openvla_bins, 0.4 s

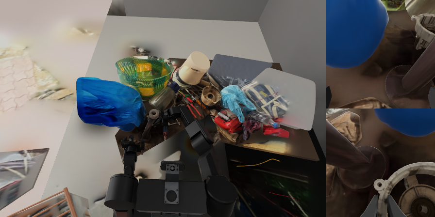R -59 110 1295, -78 48 39, -15 -75 64, 10. L -189 197 1219, 2 -58 82, 100 3 0, 99. Camera 1229, 2 -53 -85

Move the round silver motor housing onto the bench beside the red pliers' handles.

140 130 114 141 108 138 0 128 128 128 128 128 128 252
